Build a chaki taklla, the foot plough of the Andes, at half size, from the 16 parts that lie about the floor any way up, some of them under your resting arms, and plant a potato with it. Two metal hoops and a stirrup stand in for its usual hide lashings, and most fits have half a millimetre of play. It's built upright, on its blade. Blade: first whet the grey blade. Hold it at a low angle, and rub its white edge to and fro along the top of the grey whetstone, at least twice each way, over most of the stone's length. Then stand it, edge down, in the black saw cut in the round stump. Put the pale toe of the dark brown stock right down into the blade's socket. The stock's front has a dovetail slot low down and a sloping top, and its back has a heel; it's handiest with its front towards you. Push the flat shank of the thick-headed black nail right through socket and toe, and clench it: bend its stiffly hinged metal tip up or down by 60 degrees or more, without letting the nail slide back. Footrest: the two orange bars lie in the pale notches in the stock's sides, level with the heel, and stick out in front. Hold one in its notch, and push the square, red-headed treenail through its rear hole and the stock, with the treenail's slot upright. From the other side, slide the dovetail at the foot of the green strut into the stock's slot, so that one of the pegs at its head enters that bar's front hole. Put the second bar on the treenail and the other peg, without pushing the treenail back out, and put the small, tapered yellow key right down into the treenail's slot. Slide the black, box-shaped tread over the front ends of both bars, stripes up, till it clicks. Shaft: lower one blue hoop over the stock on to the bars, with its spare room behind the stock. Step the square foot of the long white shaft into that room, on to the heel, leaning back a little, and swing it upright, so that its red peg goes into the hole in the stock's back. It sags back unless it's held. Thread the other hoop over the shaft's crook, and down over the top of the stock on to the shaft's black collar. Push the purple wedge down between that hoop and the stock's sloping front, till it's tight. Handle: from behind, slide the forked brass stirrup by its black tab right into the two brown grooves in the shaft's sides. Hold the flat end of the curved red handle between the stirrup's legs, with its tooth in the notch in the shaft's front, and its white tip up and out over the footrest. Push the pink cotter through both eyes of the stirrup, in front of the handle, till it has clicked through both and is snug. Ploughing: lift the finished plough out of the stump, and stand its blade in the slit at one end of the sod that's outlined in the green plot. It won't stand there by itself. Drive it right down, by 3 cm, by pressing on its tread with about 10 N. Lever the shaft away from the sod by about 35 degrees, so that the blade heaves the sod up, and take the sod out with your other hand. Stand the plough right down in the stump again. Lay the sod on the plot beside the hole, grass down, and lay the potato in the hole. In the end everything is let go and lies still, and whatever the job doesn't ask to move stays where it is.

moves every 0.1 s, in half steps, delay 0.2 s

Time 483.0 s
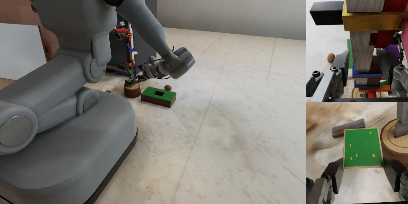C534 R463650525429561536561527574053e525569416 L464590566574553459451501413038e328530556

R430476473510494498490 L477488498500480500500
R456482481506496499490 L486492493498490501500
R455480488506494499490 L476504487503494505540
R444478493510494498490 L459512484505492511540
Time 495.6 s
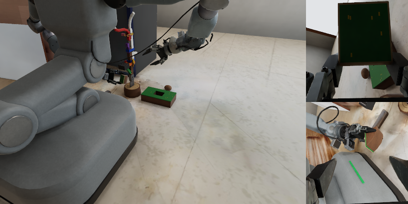C534 R490598498418551526555582515078e549505407 L460633516598520496480592467053e327555542

R506556462485516516500 L529498473507510481490
R508560461486518518500 L532494474509512478490
R507560459485514516500 L530494475508510481490
R503560463484514514500 L533496476508510481490
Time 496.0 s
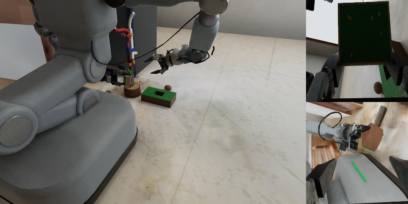C534 R491609491415544531546589501078e549509408 L467630510599504489493596474053e335562542

R499562465484516517500 L538490469510512475490
R497550470488512512500 L529494477509510482490
R486534489494506505500 L527498478508510483490
R476520505 L533494476509510478490
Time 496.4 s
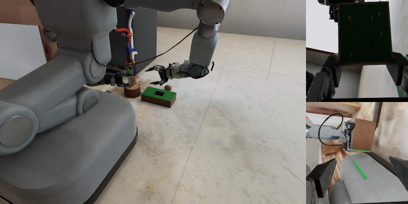C534 R491620484414537535535593488078e549516408 L474627504597489480507598480053e346569540

R474516506499502503500 L532494474508508483490
R486508502 L521500483507508488490e547516496
R493504499 L517500485507508486490e547514496
R497502499 L519498484506506488490
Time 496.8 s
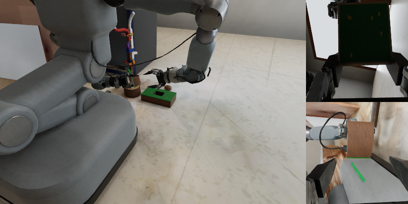C534 R488624484414536537533593486078e549520409 L480625499594478473518597484053e356574539

L512502488505504491490
L506502490504504494490
L507502488504504494490
L506500488503504492490
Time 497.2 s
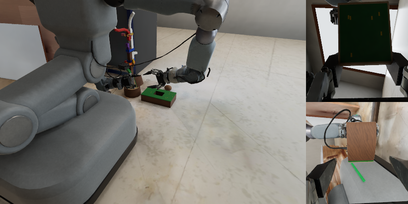C534 R488624484414536537533593485078e549520409 L484624497590471468526596487053e363577537

L507500488504504494490
L507502488502504495490
L503502492e502510486
L497504495e494508487
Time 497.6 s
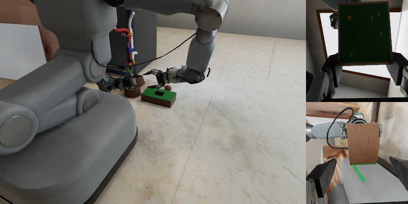C534 R488624484414536537533593485078e549520409 L486623495588468465530595488053e367578536

L496504502
L496504502
hold
hold
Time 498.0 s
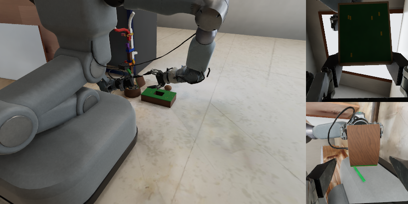C534 R487624484414536537533593485078e548521409 L486623494587467465531594488053e367579535

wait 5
R486508507498500501494
R476516514498498501494
R474512515
R489506510
R491504509
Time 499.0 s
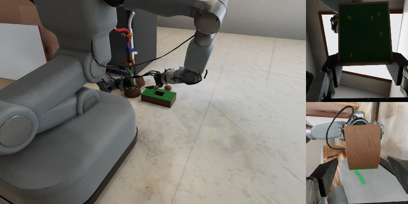C534 R484626485414536536533593484073e548523409 L486623494587467465531594488053e367579534

R489506510
R487504510
R489502510
R489502510
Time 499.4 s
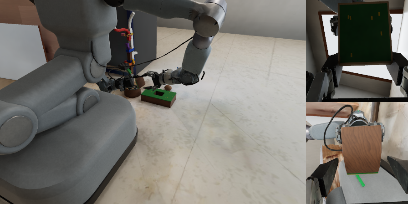C534 R481628486414536536533593484072e548526409 L486623494587467465531594488053e367579534

R489502510
R491502509e505502511
R496500506500500500460e505498511
R500500500500500500460
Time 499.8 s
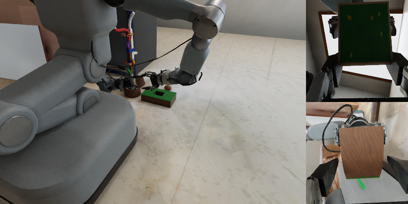C534 R479629488414536536533593484072e548527410 L486623494587467465531594488053e367579534

R503500501500500500460
R503498501500500500460
R503498501500500500460
R503498501500500500460
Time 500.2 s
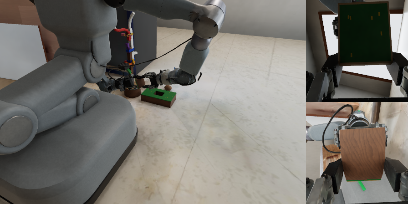C534 R478629488414536536532593484053e548527411 L486623494587467465531594488053e367579534

hold
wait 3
L500500500502500499520
L500500500502500499520
L500500500500500500517
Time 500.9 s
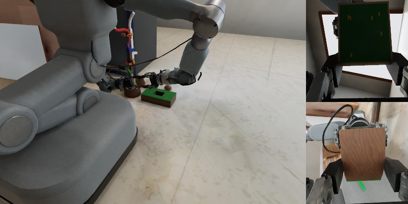C534 R478629488414536536532593484053e548527411 L486623494587467465531594488054e367579534

L500500500500500500506
hold
hold
hold
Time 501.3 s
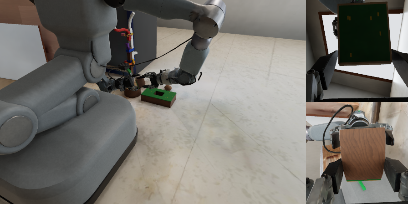C534 R478629488414536536532593484053e548527411 L486623494587467464531594488072e367579534

hold
L489504505
L476510509
L468516513
L471516509
L478512506
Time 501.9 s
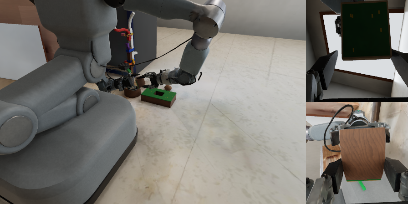C534 R478629488414536536532593484053e548527411 L483624495587466465532594488072e366579535

L482508504
L484508503e481504492
L484508503e481506489
L488508508
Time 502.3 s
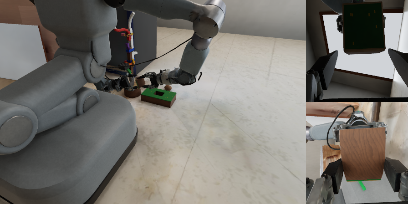C534 R478629488414536536532593484053e548527411 L479626497587466464532594488072e364579535

L488506508
L491506504
L495504503
hold
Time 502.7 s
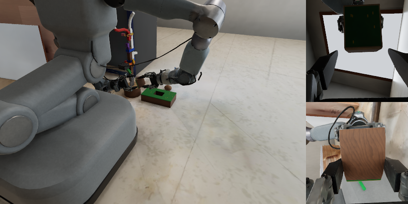C534 R478629488414536536532593484053e548527411 L477627498587466464532594488072e362579533

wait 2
R514504511500502491490
R526506523500504480490
R541506536502508471490
R545504543502508466490
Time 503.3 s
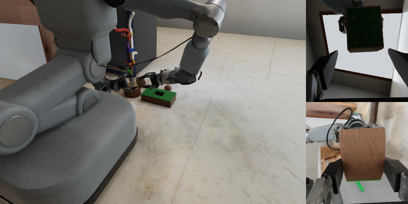C534 R480630489416540536536592483053e548525411 L477627498587467464531594488072e362579533

R547504544499508465490
R546502547501508464490
R546508545500508462490
R546510545498508463490
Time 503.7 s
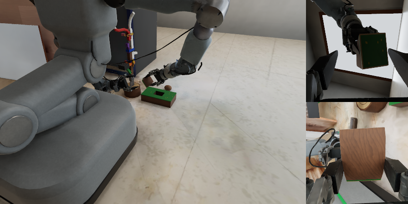C534 R491633498431560541557580479053e549518409 L477627498587467464531594488072e362579533

R546514547499508465490
R549518548501508464490
R546526545502508466490
R541530545502508466490
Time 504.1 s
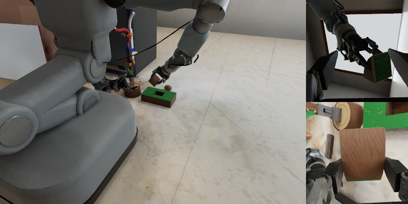C534 R503637506453577544575561474053e550515409 L477627498587467464531594488072e362579533

R524520528501504478490
R521520530500504482490
R539534537500506471490
R531526532501506478490
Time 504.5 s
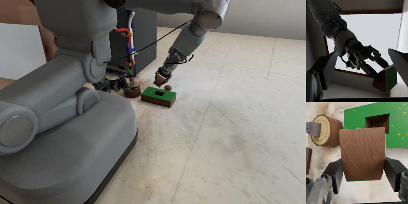C534 R511642513472585546584544470053e549520411 L477627498587467464531594488072e362579533

R530528530500506480490
R542542533500508471490
R534536530501506478490
R530538526499506478490
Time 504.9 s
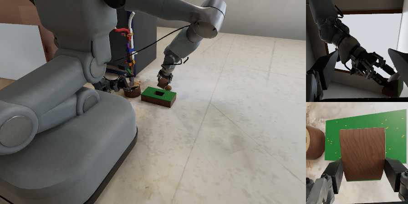C534 R518649520490588546590528465053e549529414 L477627498587467464531594488072e362579533

R544546532499508470490
R531540528499506478490
R525536519499504483490
R531534519500504482490e480548514
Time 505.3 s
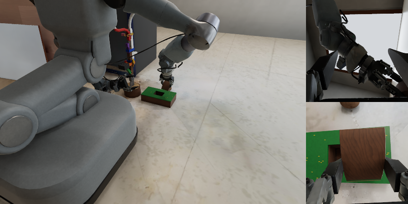C534 R525657526508589546591512461053e546541419 L477627498587467464531594488072e362579533

R520534515500504487490e479546512
R519528508497504488490
R517518508498504490490
R510516506
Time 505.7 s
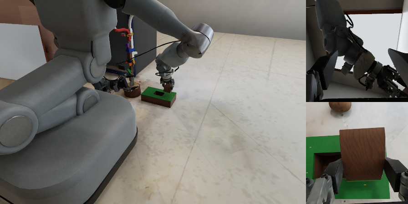C534 R530664529518587545591502459053e543549422 L477627498587467464531594488072e362579533

R505516502
R504516500
R503514501
R503516501
